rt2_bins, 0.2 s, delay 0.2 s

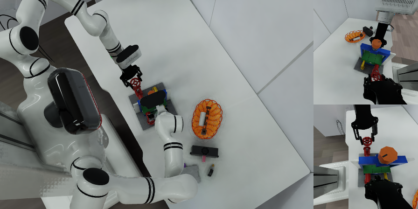R 292 -32 73, 3 38 -92, 99 -10 -1, 4. L 275 122 110, 11 -49 -86, -98 -22 0, 43. Camera 144 -314 1347, 13 24 -96, 87 -49 -1

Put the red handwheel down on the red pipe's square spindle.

0 125 111 126 129 128 119 126 128 124 128 129 126 129 255
